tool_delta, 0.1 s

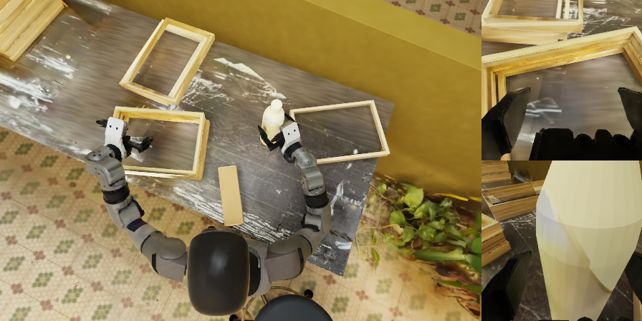R 88 778 377, -51 18 84, 86 -1 52, 80. L -320 771 333, 31 62 72, 93 -3 -36, 81. Camera 917, -1 95 31, 100 1 0

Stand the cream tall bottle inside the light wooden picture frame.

R499501508500500500461 L500500500
